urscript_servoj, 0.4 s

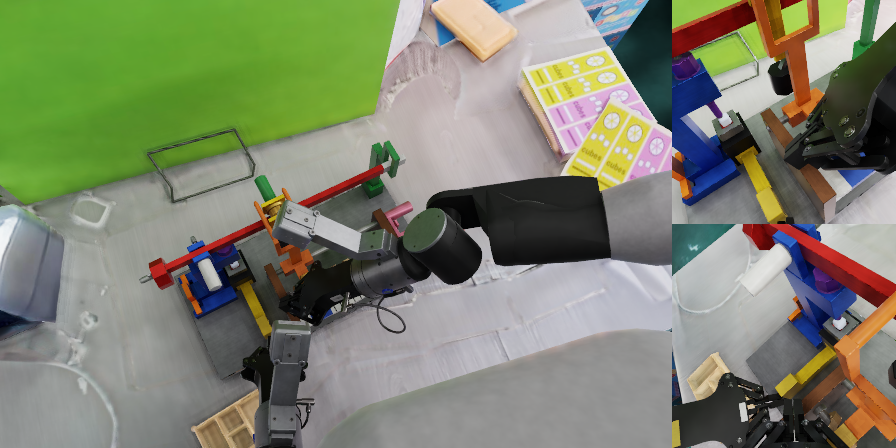R joints 48 39 -94 -100 74 21 -2, 307 70 100, 12 72 -68, 81 -47 -36, 0. L joints -18 43 97 -106 -49 0 63, 275 107 32, 74 -12 -66, -33 -92 -20, 0. Camera 117 64 928, 32 -11 -94, -32 -95 0
servoj([0.8356, 0.6883, -1.6429, -1.7488, 1.2850, 0.3734, -0.0324]) # right
rq_move(255) # right
servoj([-0.3164, 0.7547, 1.6908, -1.8551, -0.8543, 0.0025, 1.1076]) # left
rq_move(255) # left

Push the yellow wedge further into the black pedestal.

servoj([0.8321, 0.6920, -1.6491, -1.7429, 1.2859, 0.3771, -0.0370]) # right
servoj([-0.2942, 0.7585, 1.6255, -1.8446, -0.8474, 0.0310, 1.0689]) # left
